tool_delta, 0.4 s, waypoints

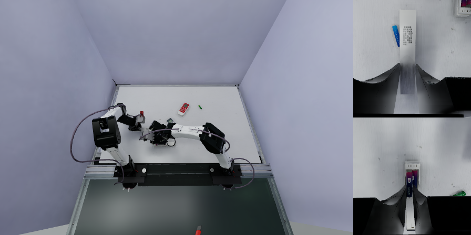R -115 919 345, -49 87 -2, -5 0 100, 9. L -255 899 454, 68 73 2, 4 0 -100, 26. Camera 957, 1 85 52, 100 -1 0

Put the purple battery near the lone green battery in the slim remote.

R500500505499501501491 L499500500500500500474
